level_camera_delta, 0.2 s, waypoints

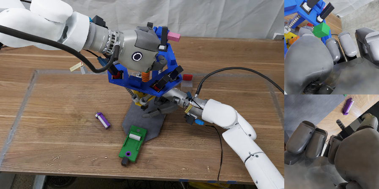R 9 755 523, -83 49 -27, 27 -8 -96, 66, tips -39 -129 237, -36 -209 239, -7 -141 131, 15 -145 126, 32 -144 124. L 20 479 513, 28 48 83, 95 0 -32, 54, tips -54 129 239, -52 192 240, -18 134 146, 1 139 144, 16 150 121. Camera 853, 0 79 61, 100 -1 0

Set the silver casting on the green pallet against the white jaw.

R523497508500500500502t500499500i500501500r500500500l500500500 L495481489500499500503t500500500i500500500
